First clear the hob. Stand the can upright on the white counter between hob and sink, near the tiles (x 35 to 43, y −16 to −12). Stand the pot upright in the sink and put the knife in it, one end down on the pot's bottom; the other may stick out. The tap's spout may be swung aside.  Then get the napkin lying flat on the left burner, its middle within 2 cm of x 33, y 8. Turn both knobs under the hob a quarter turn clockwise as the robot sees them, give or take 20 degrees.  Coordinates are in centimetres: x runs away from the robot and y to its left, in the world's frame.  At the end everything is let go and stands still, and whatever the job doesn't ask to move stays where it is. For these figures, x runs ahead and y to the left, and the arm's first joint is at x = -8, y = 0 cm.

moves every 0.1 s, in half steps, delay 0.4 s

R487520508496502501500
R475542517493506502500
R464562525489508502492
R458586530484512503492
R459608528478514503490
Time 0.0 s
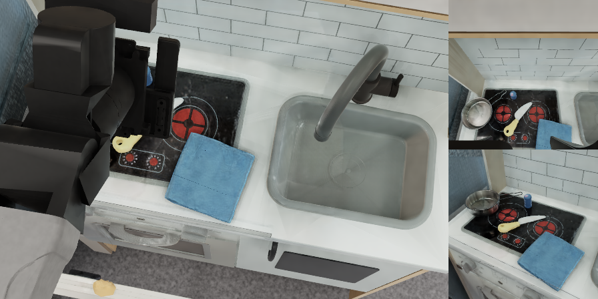C571 R473655323510568573599502484074

R461616522476516502493
R461606522478518503488
R458598524480518502494
R458598524480518502488
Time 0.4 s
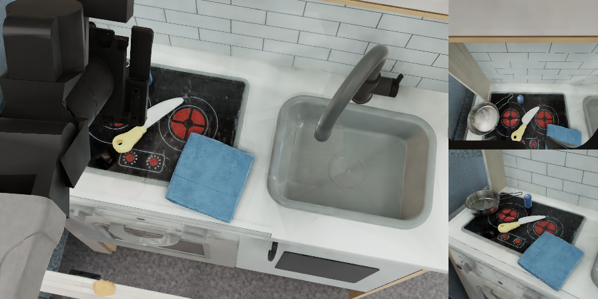C571 R466660328510569572599503483060

R459600522480518502495
R463600521480518502488
R465598522483518500495
R478572516487514500500
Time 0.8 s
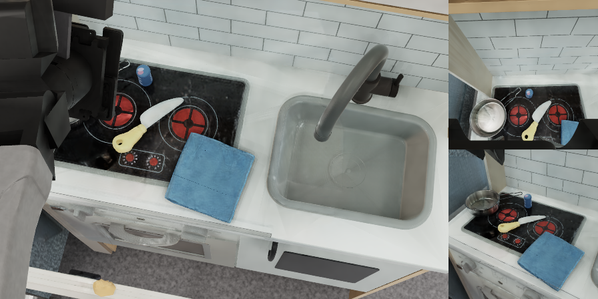C571 R458671332513574566598502478043

R484566516489514501500
R488560517492512499500
R486562521492512499500
R487552514492508499500
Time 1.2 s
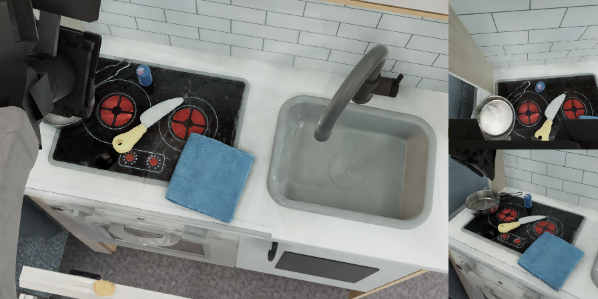C571 R452682335516579559596501473030

R490544511494506500500
R494538511496506501500
R494540513496504499500
R495544509494504498500
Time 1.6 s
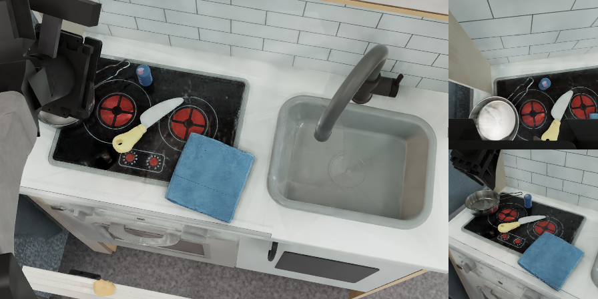C571 R450689337518581556595500469031

R495544507492504497500
R494542504492504499500
R494542504492504499500
R494540504494502500500
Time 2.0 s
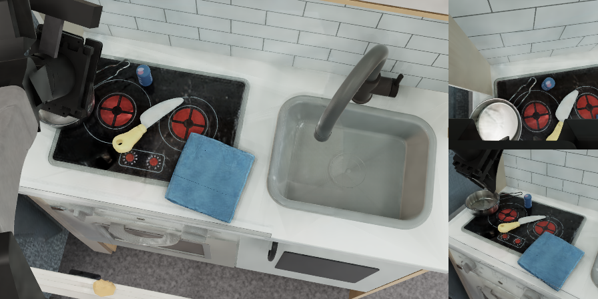C571 R450693339519581555594501467031

R495534502
R496528501
R496528499
R497530497492502497500
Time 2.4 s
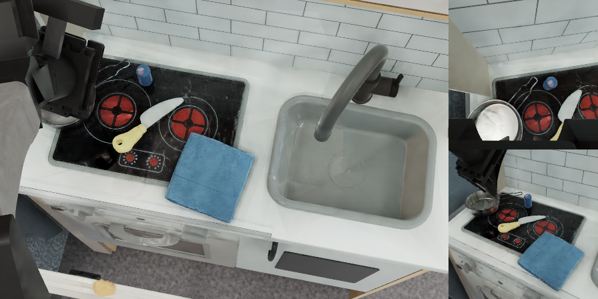C571 R449695340519582553594500466031

R498530495492502497500
R498530495492502497500
R498524495494500498500
R499514496
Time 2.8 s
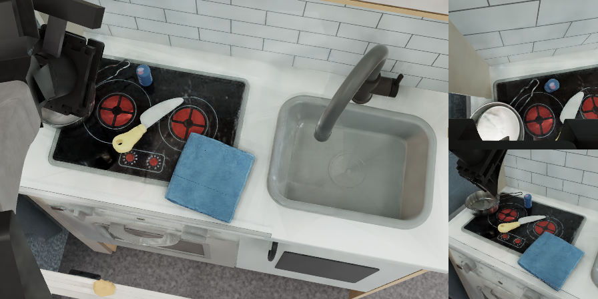C571 R449695341519582555594501466031

R501506498
R501504498
R501504496
R499506496
